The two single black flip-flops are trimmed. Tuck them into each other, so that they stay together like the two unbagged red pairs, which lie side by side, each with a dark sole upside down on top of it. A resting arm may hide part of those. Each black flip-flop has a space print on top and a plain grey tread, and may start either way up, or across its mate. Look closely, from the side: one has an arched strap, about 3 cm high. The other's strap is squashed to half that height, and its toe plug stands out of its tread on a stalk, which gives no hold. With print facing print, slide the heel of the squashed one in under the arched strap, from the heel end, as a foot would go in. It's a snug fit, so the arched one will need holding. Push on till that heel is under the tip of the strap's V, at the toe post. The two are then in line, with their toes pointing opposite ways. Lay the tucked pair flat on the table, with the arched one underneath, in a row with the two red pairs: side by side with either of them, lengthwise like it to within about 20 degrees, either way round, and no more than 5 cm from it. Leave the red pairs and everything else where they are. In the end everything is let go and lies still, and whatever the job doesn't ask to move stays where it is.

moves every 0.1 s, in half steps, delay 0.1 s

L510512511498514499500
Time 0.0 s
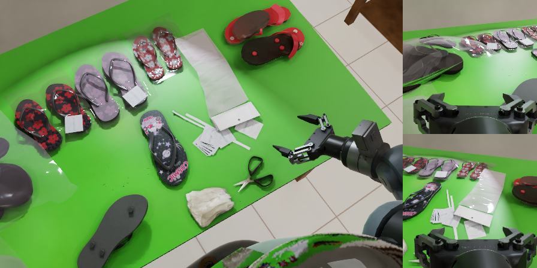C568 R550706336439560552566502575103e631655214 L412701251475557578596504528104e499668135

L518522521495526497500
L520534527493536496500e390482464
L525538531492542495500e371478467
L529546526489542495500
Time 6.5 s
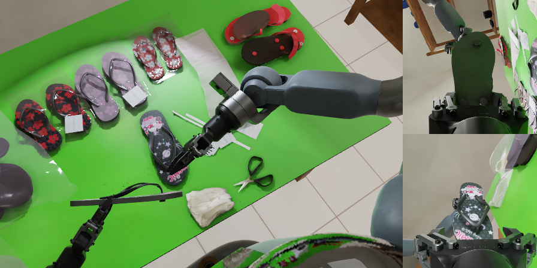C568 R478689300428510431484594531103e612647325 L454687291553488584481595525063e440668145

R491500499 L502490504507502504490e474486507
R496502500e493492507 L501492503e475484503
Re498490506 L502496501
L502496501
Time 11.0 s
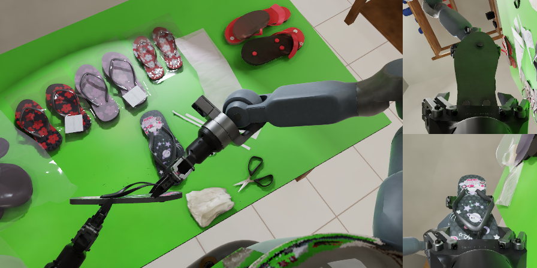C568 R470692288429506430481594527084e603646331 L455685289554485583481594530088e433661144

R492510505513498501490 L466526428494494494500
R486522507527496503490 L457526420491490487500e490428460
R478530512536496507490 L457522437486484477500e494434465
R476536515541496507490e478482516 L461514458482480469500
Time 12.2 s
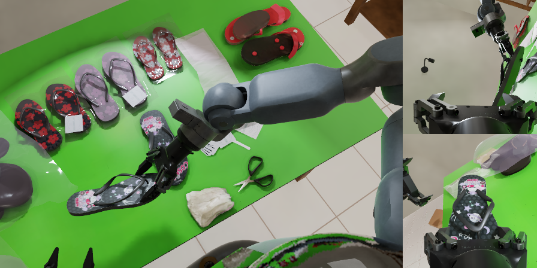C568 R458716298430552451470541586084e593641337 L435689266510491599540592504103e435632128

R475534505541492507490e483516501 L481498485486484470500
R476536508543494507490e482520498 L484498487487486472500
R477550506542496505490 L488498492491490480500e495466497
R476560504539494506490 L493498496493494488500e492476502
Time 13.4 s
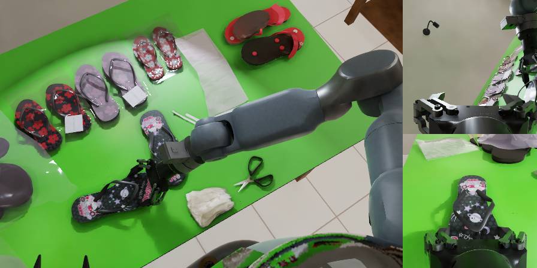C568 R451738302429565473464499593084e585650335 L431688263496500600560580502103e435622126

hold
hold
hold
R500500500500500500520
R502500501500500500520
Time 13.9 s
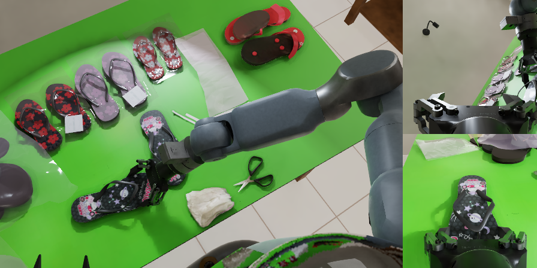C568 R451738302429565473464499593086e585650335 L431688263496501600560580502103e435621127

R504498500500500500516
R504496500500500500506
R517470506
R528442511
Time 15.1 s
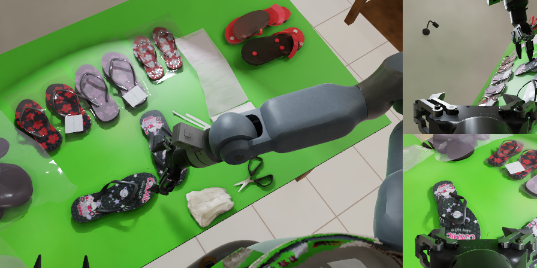C568 R467718313436577504516508598102e600645333 L431689263496501600560580502103e435621127

R517492506493540486500e467500514
R518494516495542485500
R516500515495542485500
R517506514493542486500
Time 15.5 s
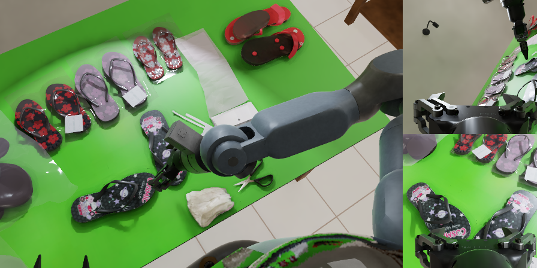C568 R471718316450584519548509588102e593648334 L431689263496501600560580502103e435621127

R517512514493542486500e451510509
R519518519494544484500e446508510
R519520522495544485500
R519522522494544484500
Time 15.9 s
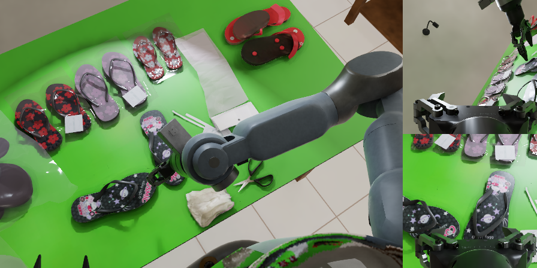C568 R476722320467590528574506567102e582651335 L431689263496501600560580502103e435621127

R517522518493538486500
R512518518496534488500e456486512
R513514513497526491500e464470519
R506504516499516494500
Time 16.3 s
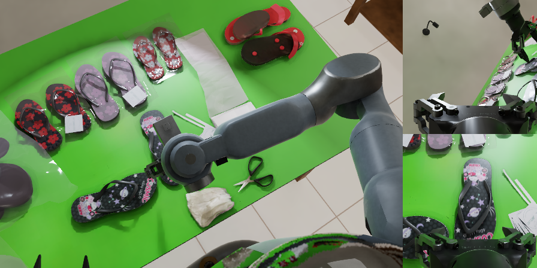C568 R479726322482594530588502548102e575653336 L431689263496501600560580502103e435621127

R505502510499508497500
Re493486507
Re493486507
hold
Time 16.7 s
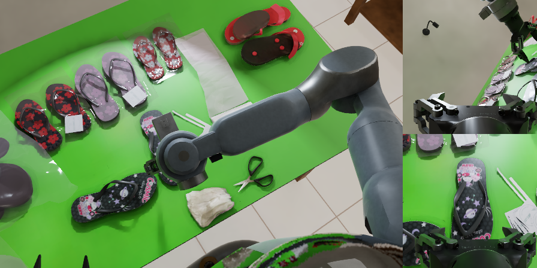C568 R480726323485594530590500543102e573650337 L431689263496501600560580502103e435621127

hold
hold
R499518502
R497536505
R500546504e490488505
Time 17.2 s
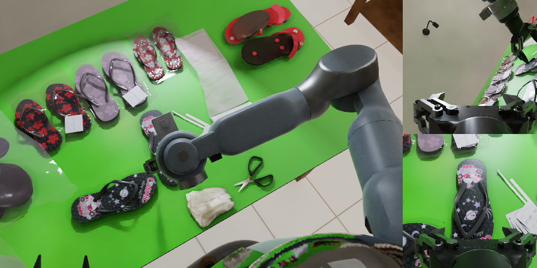C568 R479728324485594530590501543102e572649338 L431689263496501600560580502103e435621127

R500540504e486478510
R498528511
R497524508
R501514503
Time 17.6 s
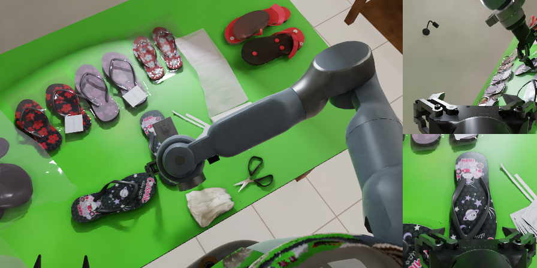C568 R478736325485594530590501543102e570647339 L431689263496501600560580502103e435621127

R500514500e486474510
R499514502e482468512
R499510509
R500510504
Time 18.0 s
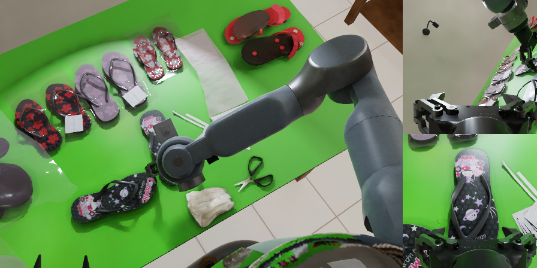C568 R479739325485594530590500543102e568644340 L431689263496501600560580502103e435621127

R497508501
R500510500e486482507
R500514500e483478508
R498504506503500499460
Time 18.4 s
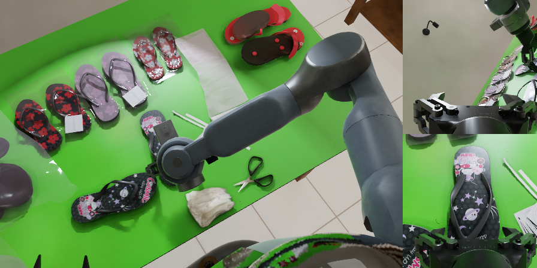C568 R478741326485594530590500543102e567642340 L431689263496501600560580502103e435621127

R499502502502500501460
R499502497500498500460
R503506495498500499460
R505506496498500499460
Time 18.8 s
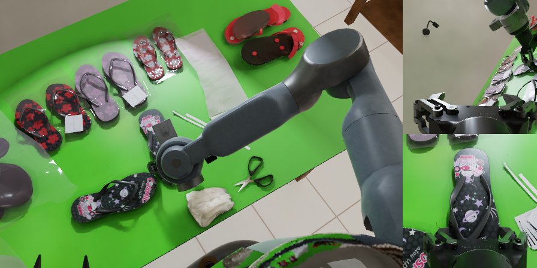C568 R478740326485594531590500543086e566641341 L431689263496501600560580502103e434621127

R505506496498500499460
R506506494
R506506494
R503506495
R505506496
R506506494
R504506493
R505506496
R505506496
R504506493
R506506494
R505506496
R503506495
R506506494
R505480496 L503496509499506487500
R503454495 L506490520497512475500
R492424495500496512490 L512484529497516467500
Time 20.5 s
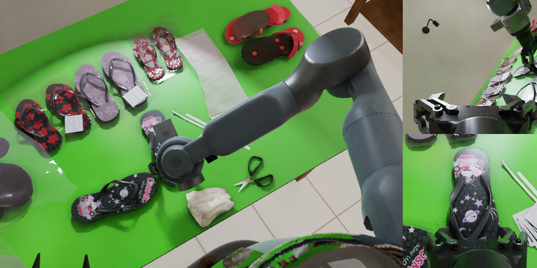C568 R479736326486594530590500543086e569639341 L430688265500502600567574499103e431620129

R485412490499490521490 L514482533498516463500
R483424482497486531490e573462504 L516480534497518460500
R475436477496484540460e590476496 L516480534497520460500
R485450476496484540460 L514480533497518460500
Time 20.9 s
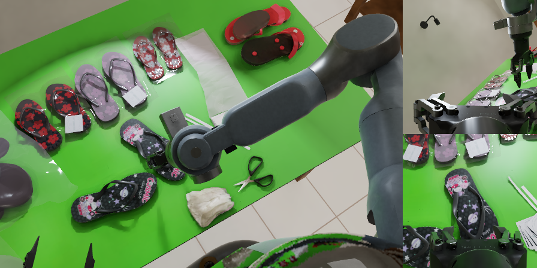C568 R474721324463589527584520550054e579633342 L433684272513502599586550488103e423616135

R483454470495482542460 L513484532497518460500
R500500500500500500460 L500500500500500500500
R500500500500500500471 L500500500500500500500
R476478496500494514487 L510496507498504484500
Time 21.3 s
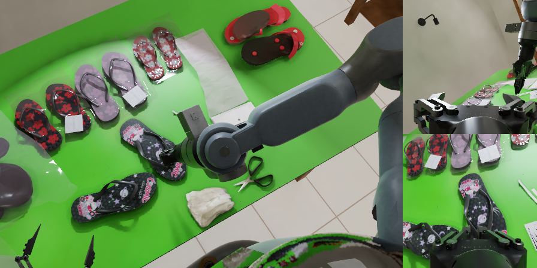C568 R470716321448582523577533555000e589632341 L434683275518502598592536483103e420617137

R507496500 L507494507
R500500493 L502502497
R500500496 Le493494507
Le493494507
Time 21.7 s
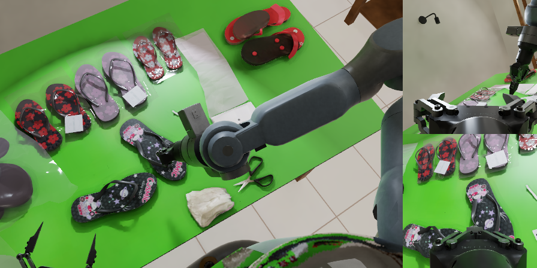C568 R471715322447582523576534555000e591632340 L434682275519501598592536481103e419616139

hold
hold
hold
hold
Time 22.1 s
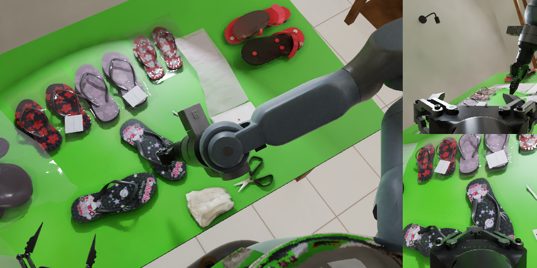C568 R471715322447582522576534555000e591632340 L434682275520502598592536481103e418616139

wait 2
R507512500511496498540
R515524503522492492540
R523538494526490486540
R524540496530490486540
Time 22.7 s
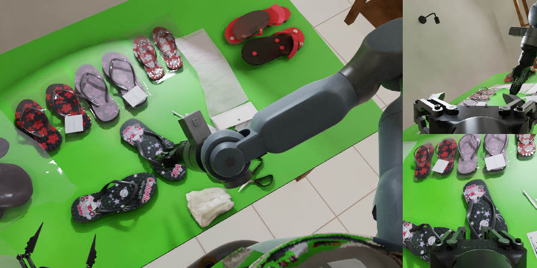C568 R474719323450581532575522562039e587634341 L434682275520501598591536481103e418616139

R523540494528490487540
R522538495525490487540
R514526497519494493535e478524498
R511520498512496493522e486520496
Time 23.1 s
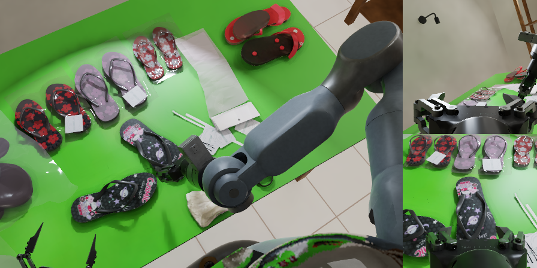C568 R478726323454577544572504569092e581637341 L435682275520501598591536481103e418616139

R506512499505498496510
R500504500
hold
hold
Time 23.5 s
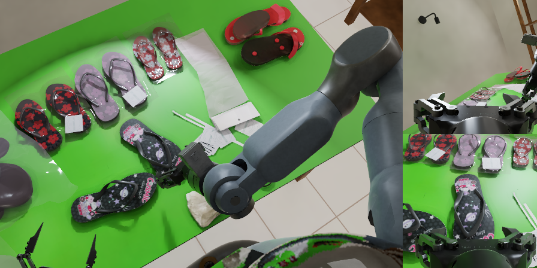C568 R478727323455577545572501570102e580639341 L435682275520501598591536481103e418616139

hold
R494518506
R491532513
R492540516
R491536513
R492530512
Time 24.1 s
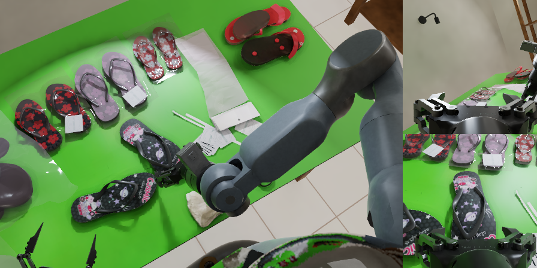C568 R476734325455577545572501570102e578641340 L435682275520501598591536481103e418616139

R493522510
R497512505
R496510502
R495512504
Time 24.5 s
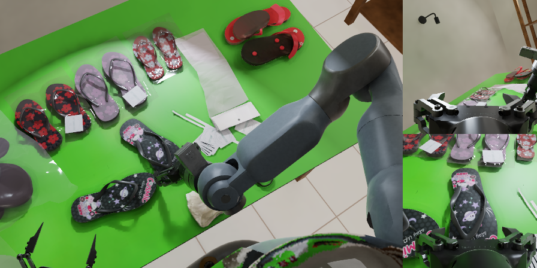C568 R475737326455577545572501570102e577643340 L435682275520501598591536481103e418616139

R496514507
R497512505
R496508502
R496508502
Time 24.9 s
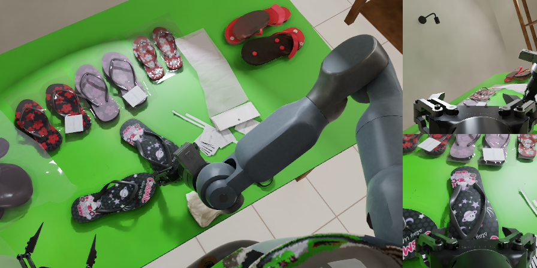C568 R475739327455577545572501570102e577644340 L435682275520501598591536481103e418616139

R496510502
R496508502500500500460e503512495
R497504501500500500460e505510496
R500500500500500500460
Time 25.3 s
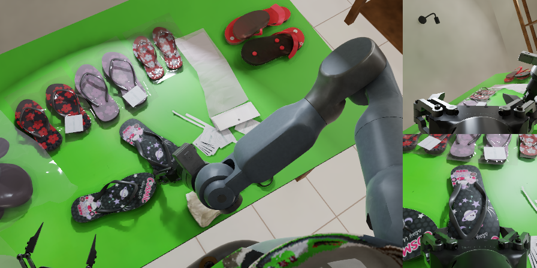C568 R474740328454576546572501570085e576645339 L435682275520501598591536481103e418616139

R503502499498500499460
R503502499498500499460
R503502499500502500460
R503502499
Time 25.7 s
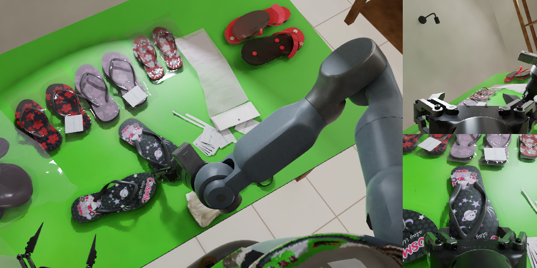C568 R474740328455577546572501570085e577645339 L435682275520501598591536481103e418616139

hold
hold
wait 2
R501494498
R501486498
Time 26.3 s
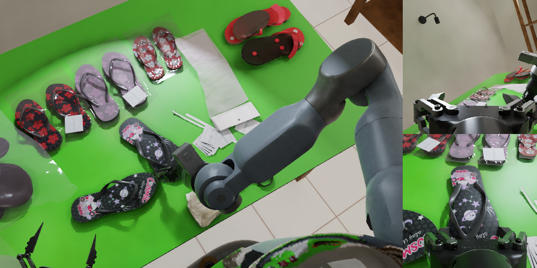C568 R474740328455577546572501569085e577645339 L435682275520501598591536481103e418616139

R500476500
R498470506
R496476507
R497488505
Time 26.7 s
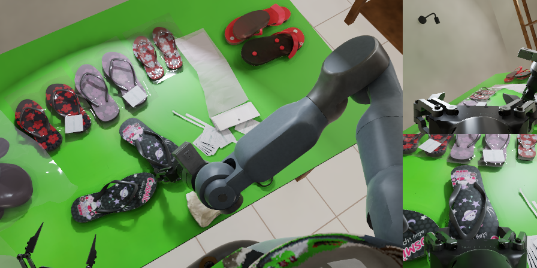C568 R474736327455577545572501569085e577644340 L435682275520501598591536481103e418616139

R498492506
R498494506
R497494505
R496494507
R496494507
R497492505
R497492505
R496494507
R496494507
R496494507
R497494505
R497466505 L500494512500506488500
R497438505501498503490 L502488523501512479500
R482416498497494519490 L494482532504514476500
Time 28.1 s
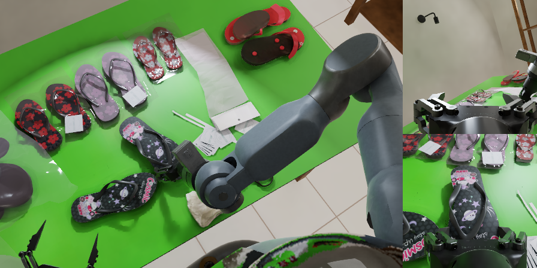C568 R475731327455577545572501570085e581641339 L436681278525499597593527476103e418619140

R475414491494490534490 L493480536502516471500e493548515
R475424484492488542490e597490479 L494480539503516469500
R475432484491486544490e597498472 L494482539503516469500
R480442483489488543490 L495484537502518471500e505572515
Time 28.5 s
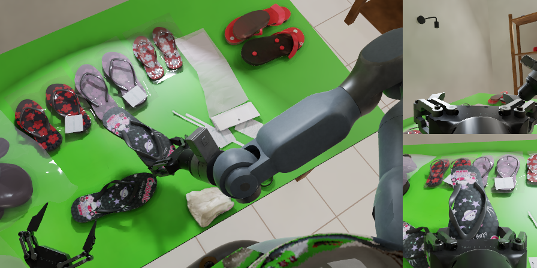C568 R468715324430562535561525575085e595637337 L437677285536489593593504465103e416630143

R477440488491488544490 L494482539502518471500e535610497
R476442485491488544490 L490476541503516469500
R478444490491488544490 L488476540503514469500
R478444490491488544490 L491480540502516468500e518586535
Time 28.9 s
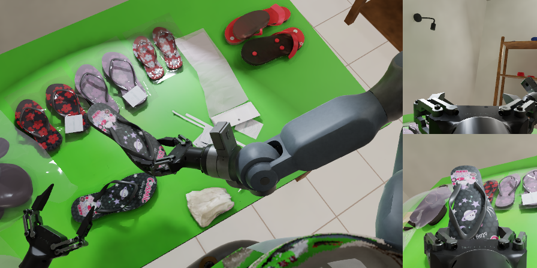C568 R462702319410537522540549577085e606638332 L437672292544479587586483452103e419647148

R478446493492490542490e524526477 L494482539502516468500e518582542
R477446492492488542490e514538478 L489480538502516468500
R478448493491488544490 L492482538502516468500
R477448495491490544490 L493482541502516468500
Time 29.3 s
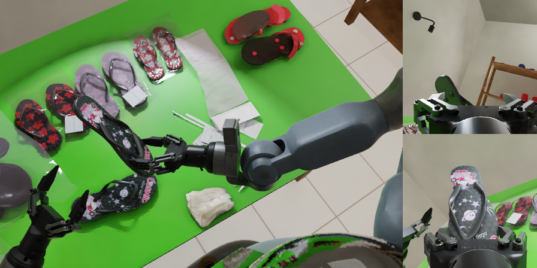C568 R456689316401506512513564576085e609644329 L437667300549466580572464441103e422663157

R475448491491488544490 L496484540502516468500
R475446491491488544490e479570474 L494482539502516468500
R474448493492488542490e477582466 L494484539500518467500
R478456493492490538490 L493486536501516469500
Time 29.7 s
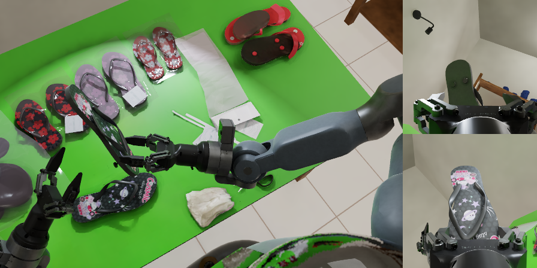C568 R451676312404473502482569570085e604655325 L437663308549452573551449431103e424673168

R481460497493492533490 L494488532502512475500e515536547
R486472500494494525490e476554470 L495494523499508483500
R490482501497498515490e488548466 L493494515500504488500
R498494503500500507490 L493498507502502494500
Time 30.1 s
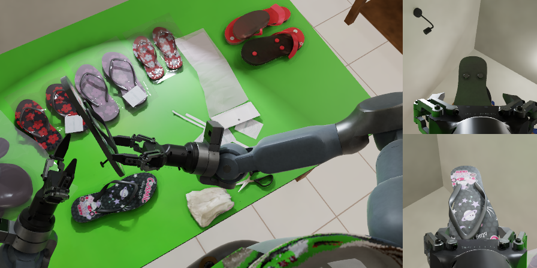C568 R448670311410456499466567566085e599666321 L437661312547445569539443428103e426678176

R499496502 L498502503
L496504502
hold
hold
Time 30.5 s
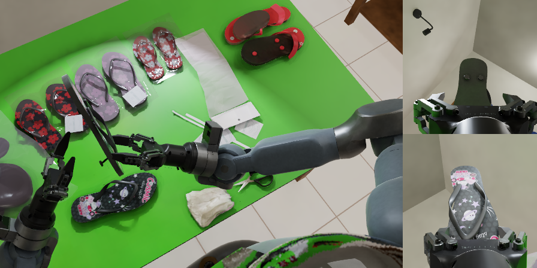C568 R448670311411455499465566566085e598668319 L437661313547444568538443427103e426679177

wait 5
L511490509499500502489
L523482520499500502489
L536472526502500501492
L542472532
